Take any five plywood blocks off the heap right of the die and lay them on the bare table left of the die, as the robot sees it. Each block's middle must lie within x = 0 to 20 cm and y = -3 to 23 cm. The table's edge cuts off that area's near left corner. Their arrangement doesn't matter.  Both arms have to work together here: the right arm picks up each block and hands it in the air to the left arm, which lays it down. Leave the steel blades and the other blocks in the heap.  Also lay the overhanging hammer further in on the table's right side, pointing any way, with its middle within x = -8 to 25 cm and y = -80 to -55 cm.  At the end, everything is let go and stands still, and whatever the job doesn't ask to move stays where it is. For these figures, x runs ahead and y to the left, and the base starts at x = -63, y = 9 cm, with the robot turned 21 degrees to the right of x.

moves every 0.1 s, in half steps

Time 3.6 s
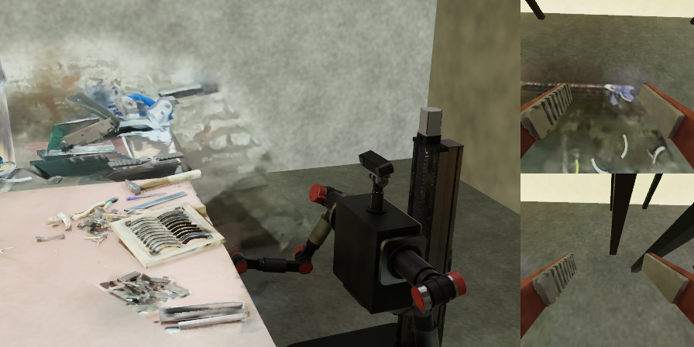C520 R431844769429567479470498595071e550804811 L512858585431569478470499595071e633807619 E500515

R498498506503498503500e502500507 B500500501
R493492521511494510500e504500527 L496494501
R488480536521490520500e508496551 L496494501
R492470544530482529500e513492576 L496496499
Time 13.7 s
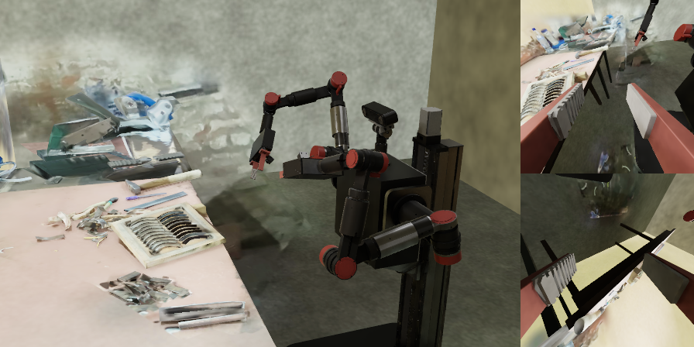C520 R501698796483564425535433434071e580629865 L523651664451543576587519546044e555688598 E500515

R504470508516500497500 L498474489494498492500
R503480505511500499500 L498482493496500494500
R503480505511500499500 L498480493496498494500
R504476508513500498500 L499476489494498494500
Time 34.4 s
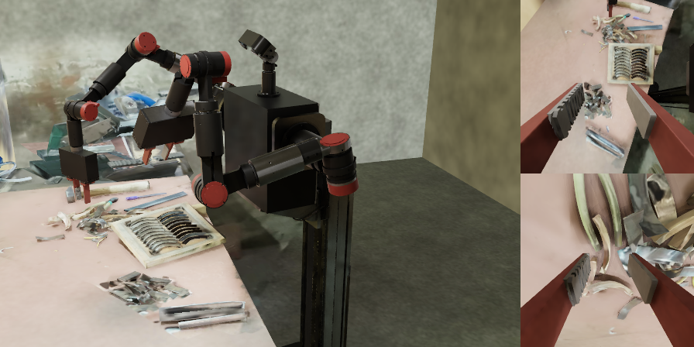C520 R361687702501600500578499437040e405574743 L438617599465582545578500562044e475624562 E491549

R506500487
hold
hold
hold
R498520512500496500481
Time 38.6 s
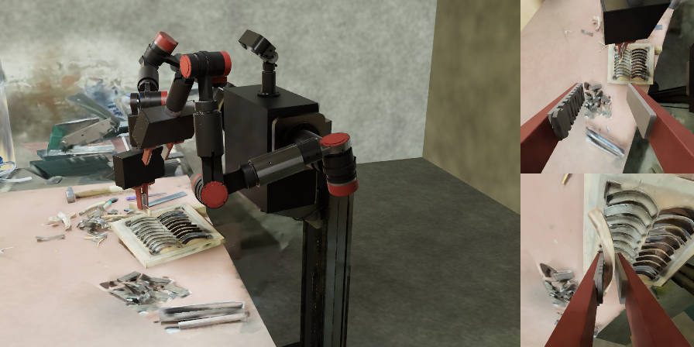C520 R420669646501600501567499575010e421577714 L438617599465582545578500562044e475625561 E491549

L480524517504502501500e504526495
L463550532507502504500e509554492
L454576548509504505500e515578492
L452596560511506505500e523590493
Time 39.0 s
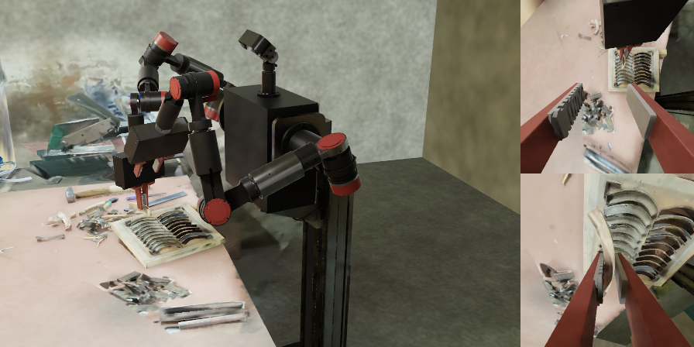C520 R420669646501600501567499575010e421577714 L430630607464579550580499560044e478637560 E491549

L455610572513508506500e531600493
L466614582514510509500e539602497
L482612586514512509500e546598502
L498602587514514509500e546588506
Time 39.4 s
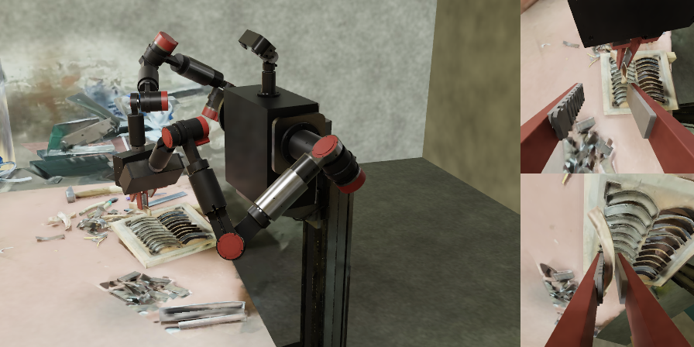C520 R420669646501600501567499575010e421577714 L423651623463572559584499553044e485656560 E491549

L509582578512512508500e544572507
L514562563511510505500e536554507
L512538537508506502500e524532505
L504514514e508512500
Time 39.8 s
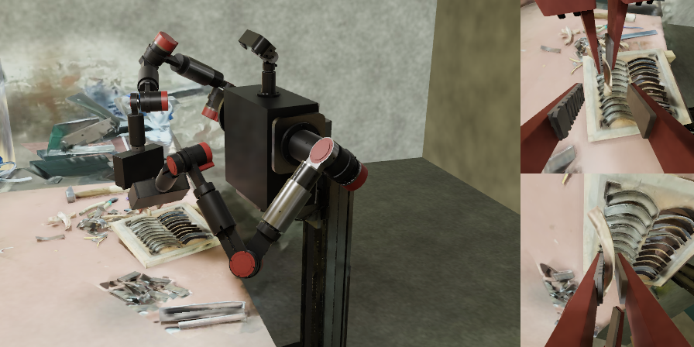C520 R420669646501600501567499575010e421577714 L426665637465565568588499547044e493668561 E491549

hold
hold
hold
hold
L499502504500500500487
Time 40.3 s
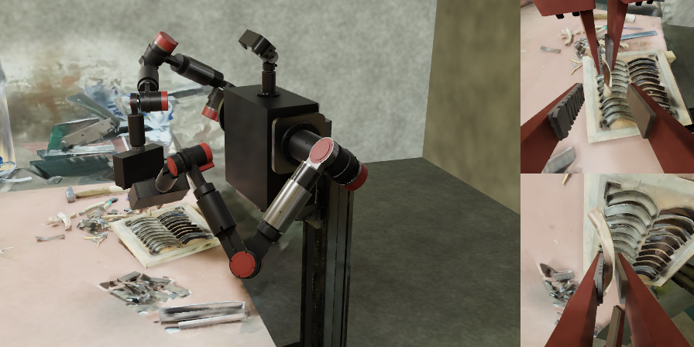C520 R420669646501600501567499575010e421577714 L425665637465565568588499547041e493668561 E491549

L498504508500502500487
L498506508500502500493
L498506508
L498504508
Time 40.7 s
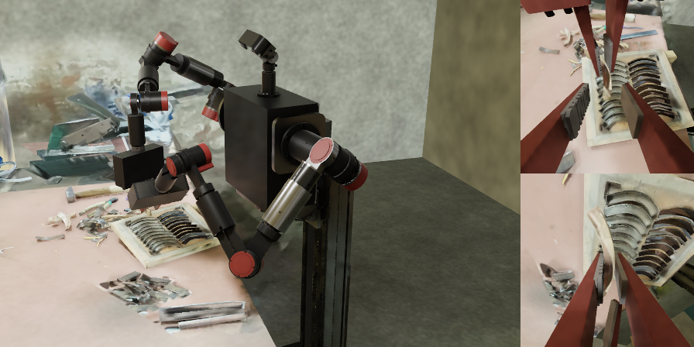C520 R420669646501600501567499575010e421577714 L425666638465565568589499546032e493668562 E491549

L498504506
L498506506
L498504506
L498504506
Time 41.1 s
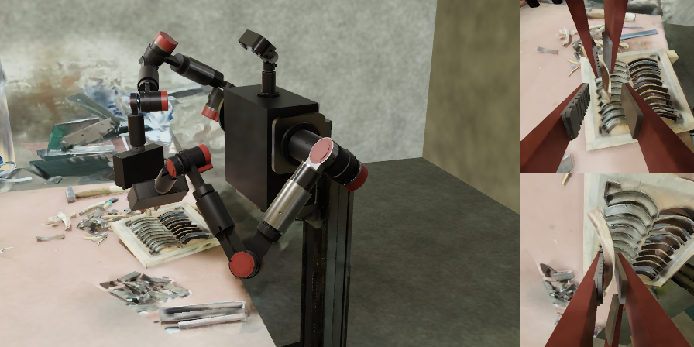C520 R420669646501600501567499575010e421577714 L425667639465565568589499546032e493669563 E491549

L498504508
L498504508
L498504506
L498506506
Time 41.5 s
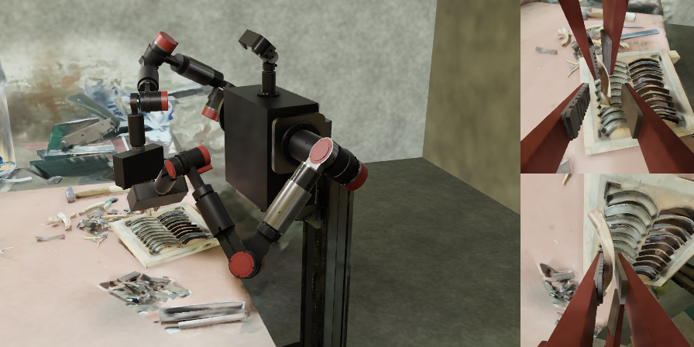C520 R420669646501600501567499575010e421577714 L424668641465565568589500546032e493669564 E491549

L498504506499502502500
L499502504499502502469
L500500500500500500469
L500500500500500500479
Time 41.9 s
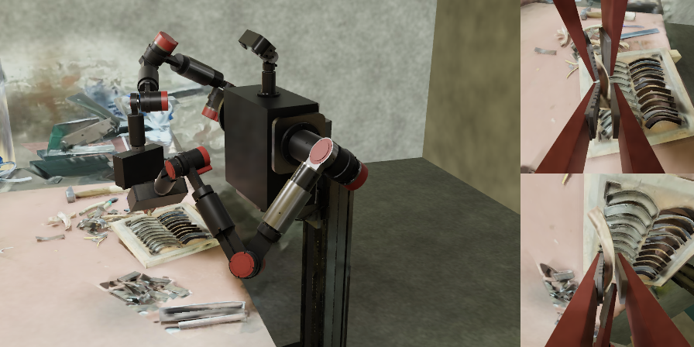C520 R420669646501600501567499575010e421577714 L424669641465565568589500546010e493670564 E491549

L500500500500500500492
L500498500500500500492
L500498500500500500492
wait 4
R500500500500500500525
R500500500500498500525
R502498501500500500518
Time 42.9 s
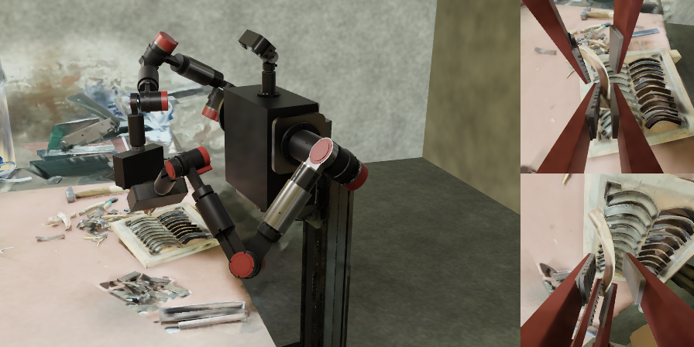C520 R420669646501600501566499575031e421576714 L424669641465565568589500546009e493670564 E491549

R500498500500500500506
hold
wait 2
R497476503
R491452508
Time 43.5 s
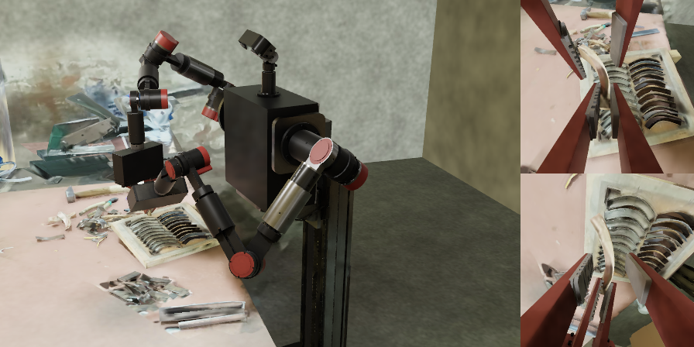C520 R419666647500600501566499575034e421576715 L424669641465565568589500546009e493670564 E491549

R492468504
R497492501
hold
hold
L500504494498502499492e500500500
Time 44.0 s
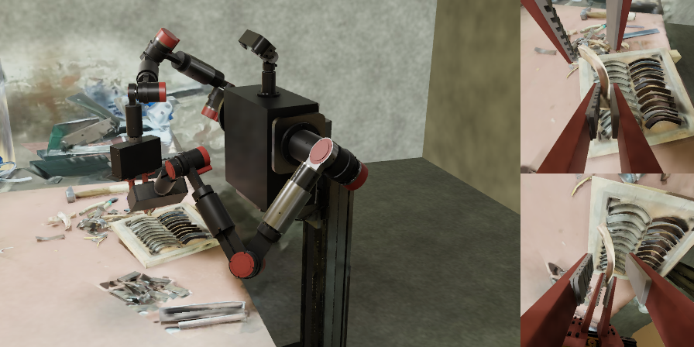C520 R418663647500600501566500575034e422574716 L424669641465565568589500545009e493670564 E491549

L504512474496504499492e503504503
L512520449492508498492e509512505
L519528431491512495492e513516506
L533536420494518494492e519520508
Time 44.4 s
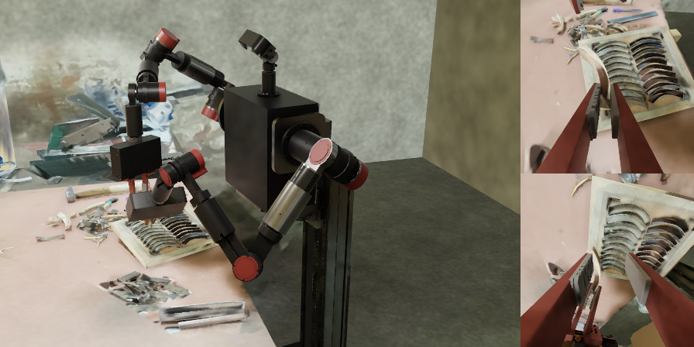C520 R418663647500600501566500575034e422574716 L427674629472569567593501538009e495673565 E491549

L549540415495522494492e522526509
L564540415499526496492e526526512
L572540422503530497492e525526514
L578536430507530498492e522524515
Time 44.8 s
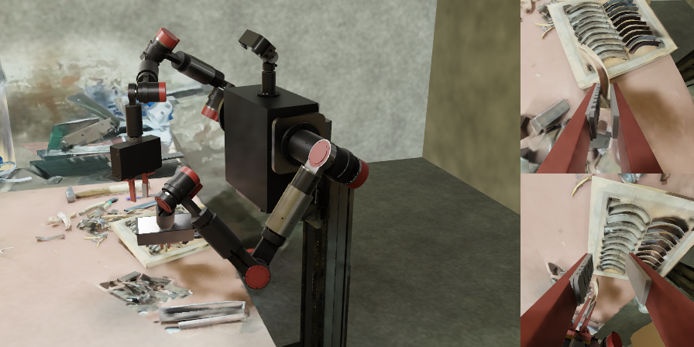C520 R418663647500600501566500575034e422574716 L441683611488570571599499517009e500678568 E491549

L579530443508528500492e521520513
L571524455510524501492e519516512
L554516469508520500492e514512510
L533508483506512502492e507506504
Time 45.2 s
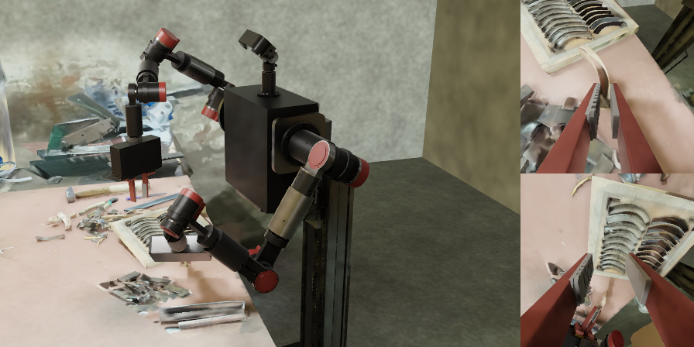C520 R418663647500600501566500575034e422574716 L455688602501565576600499500009e503681570 E491549

L510502495e503504503
hold
hold
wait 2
R475506505498504506500e493498508
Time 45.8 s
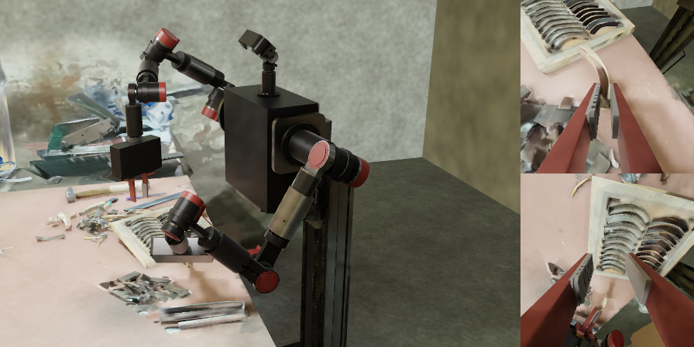C520 R418663647500600501566500575034e422574716 L456688602501564576600499499009e504682570 E491549

R407522523496510520500e477496528
R332540557494516534500e459494552
R291552592491518541500e448494574
R290560623493514542500e445496588
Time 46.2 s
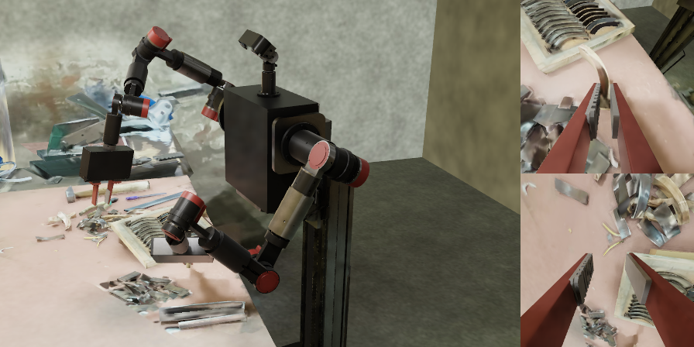C520 R387671659478597497572519567034e414573726 L456688602501564576600500499009e504682570 E491549

R322564641498506533500e451500589
R372566642500500521500e459502584
R421558624500500513500e472502571
R466536575e484502543
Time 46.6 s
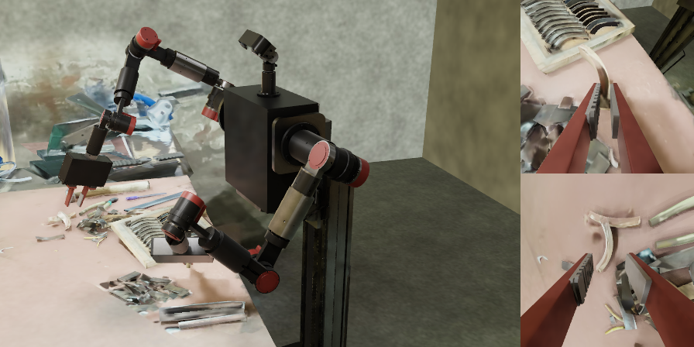C520 R356686690460591497569532565034e405573744 L456688602501564576600500499009e504682570 E491549

R489514528e493502517
R499502504
hold
hold
hold
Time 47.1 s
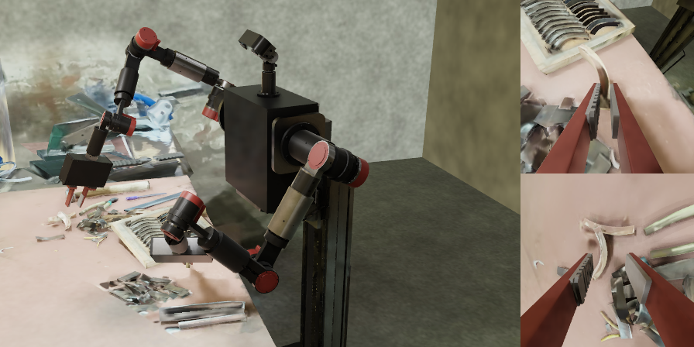C520 R356687692459591497568532565034e404574746 L456688602501564576600500499009e504682570 E491549

R495510496497500503492 L500510500
R490520491494502506492 L502522501
R491522489494502506500 L502526501
R493524489496502507500 L500524500
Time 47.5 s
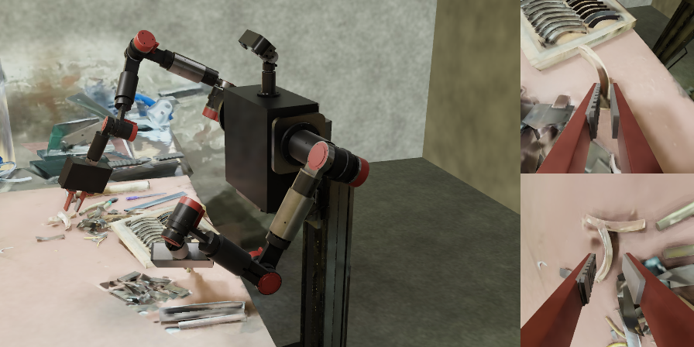C520 R354690690455589494568539562028e403576745 L456692602502564577600500498009e505683571 E491549

R492520491496502507500 L501520498
R492520493 L501516498
R489522496 L500516500
R488524498 L500516500
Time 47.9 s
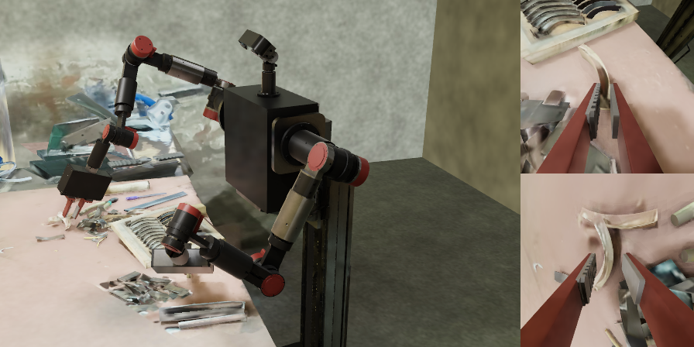C520 R353695689453588493568541562027e402579742 L456695602502564577600500498009e507684571 E491549

R488524498 L500514500
R490520499 L500512500
R496510499500500500473 L500506500498500499516
R500502500500500500473 L500502500498500499516
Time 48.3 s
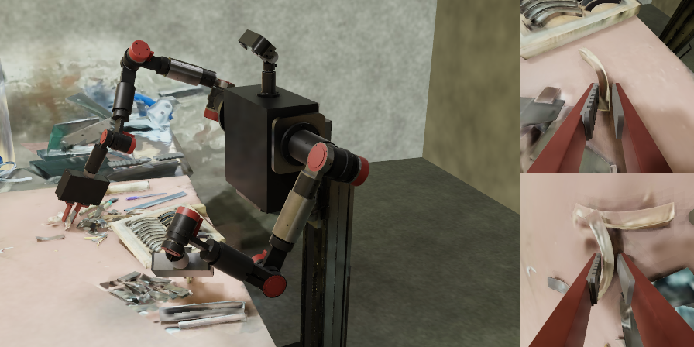C520 R351699689454588493568541562017e400582741 L456698602502565576600499498014e508685571 E491549

R500500500500500500483 L500500500500500500510
R500500500500500500491
R500498500500500500491
R500500500500500500491
R500488500 L501488498
R500476500 L499476496
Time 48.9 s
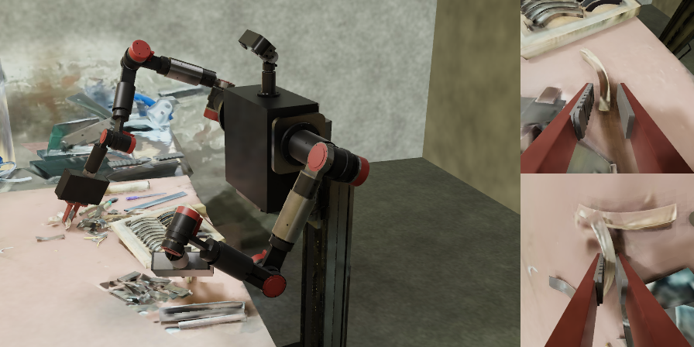C520 R351698689453588493567541562010e401582741 L456698602502565576600499498024e508685571 E491549

R500474500 L500472494
R500474500 L500472494
R498474499 L499472496
R498474499 L499472496500500500519
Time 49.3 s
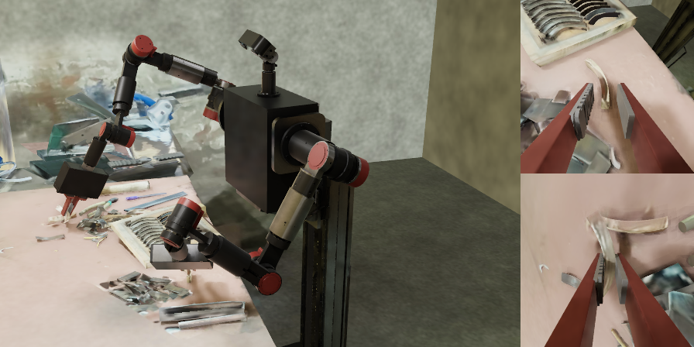C520 R350693688453588493567541562010e402578743 L456692601502565576600499498024e505683570 E491549

R500474500 L499472496500500500519e495488482
R500474500 L500472494500500500510e496488480
R500476500 L500474494
R500482500 L499480496
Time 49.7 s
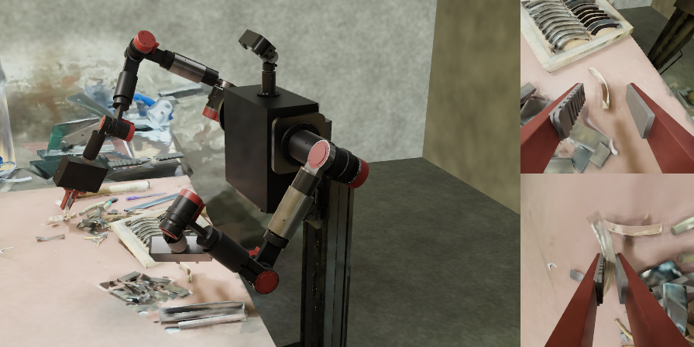C520 R350688688453588493567541562010e404575744 L456686600502565576600499498043e503680567 E491549

R500492500 L501490498
hold
hold
hold
R504494487e502500494
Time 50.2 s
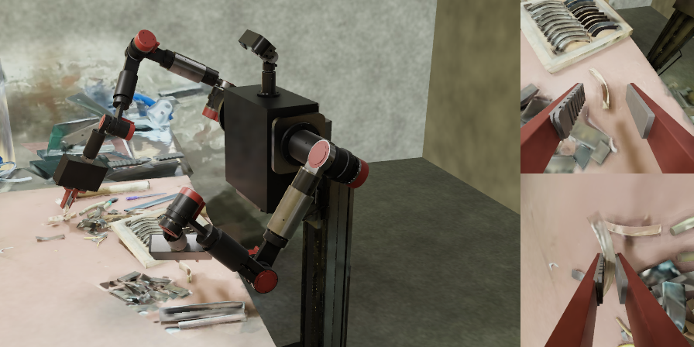C520 R351687688453588493567541562010e404575743 L456685600502565576600499498043e503680566 E491549

R524480449501498496491e506502475
R557468409503496490491e513506452
R600462380503494482491e521510431
R646462371506490473491e530512421
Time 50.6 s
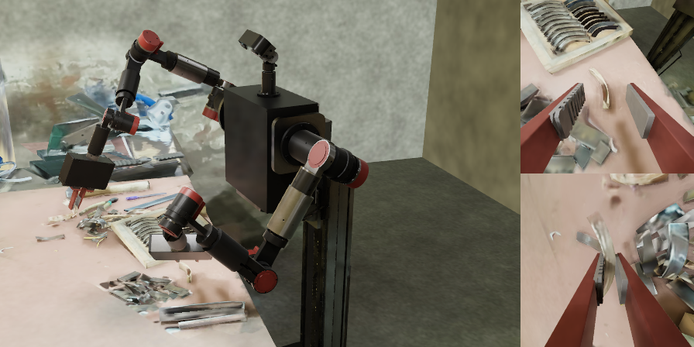C520 R367679668463593494569532565010e408576734 L455685600502565576600499498043e503680566 E491549

R686464379511484464491e536514417
R711464399513480458491e539516422
R706464427511478457491e539514435
R671468454509478463491e532510451
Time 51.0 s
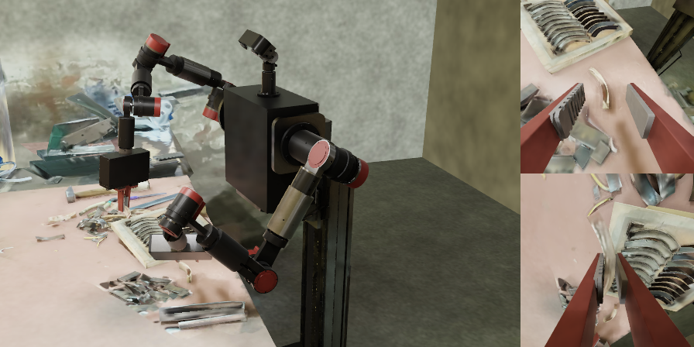C520 R410671648493600498563506577010e415579718 L456685600502565576600499498043e503680566 E491549

R605478478507484477491e520508470
R542492492503494490491e508502488
R507498498
hold
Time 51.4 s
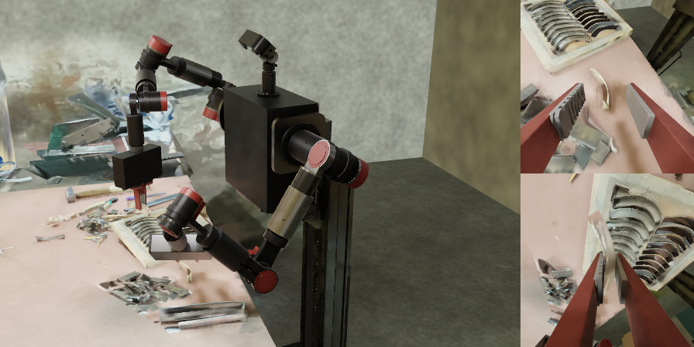C520 R419669646500600500560500580010e418580715 L456685600502565576600499498043e503679566 E491549

hold
hold
L493498504500496500500e500500500
L477492514496490499500e497496497
L456484526492482498500e490488493
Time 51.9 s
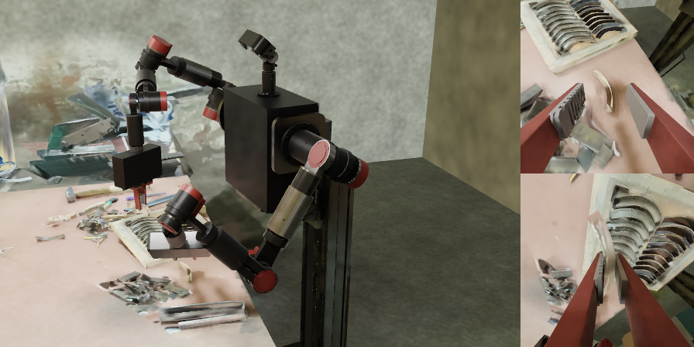C520 R418669646500600500560500580010e418580715 L452684602499566575600498504043e502679566 E491549

L438478539490476497500e485482489
L428470551490472499500e481478488
L427464561493470502500e479476487
L430458572497470503500e479476487
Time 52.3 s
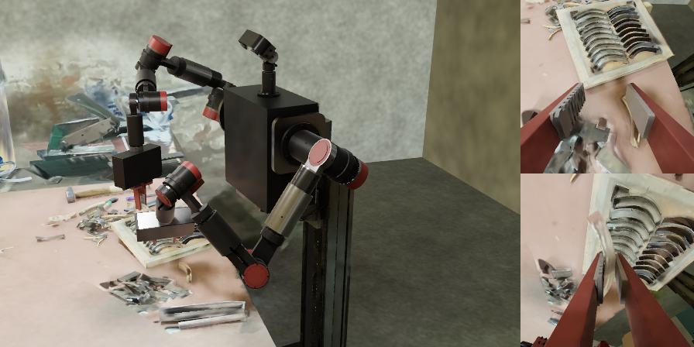C520 R418669646500600500560500580010e418580715 L437677614483571569596497526043e498674563 E491549

L438456579501472504500e478474489
L450454581504476508500e480476490
L464458577506480506500e482476490
L476464570509486505500e486480491
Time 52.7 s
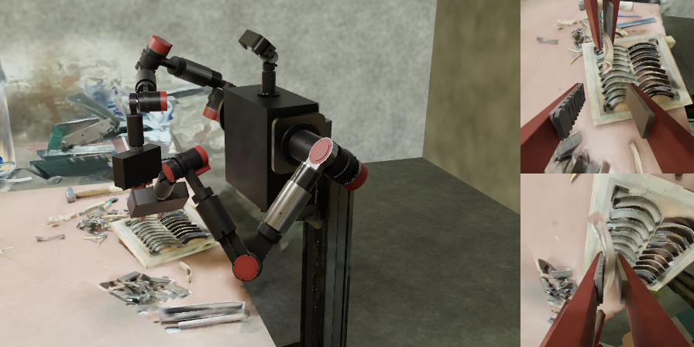C520 R418669646500600500560500580010e418580715 L427668631468567567590499543043e494670561 E491549

L486474552507492504500e489484495
L494484532504496501500e492490498
L498492512e496496499
hold
